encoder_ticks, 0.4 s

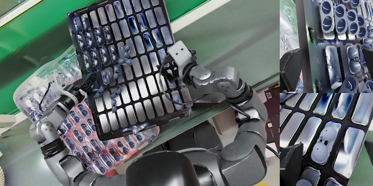R joints -33 -31 4 -24 80 70 -35, 329 -77 143, 69 40 -61, 39 -91 -16, 80. L joints -42 63 -3 20 -86 68 -10, 360 199 153, 61 -57 -55, -17 -77 61, 80. Camera 137 -50 864, 16 13 -98, -31 -94 -18
1668,1696,2090,1780,2961,2848,1644,80,1573,2764,2009,2273,1074,2825,1938,80

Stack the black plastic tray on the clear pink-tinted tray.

1604,1747,2139,1820,2956,2848,1644,80,1639,2810,2059,2269,1050,2820,1902,80
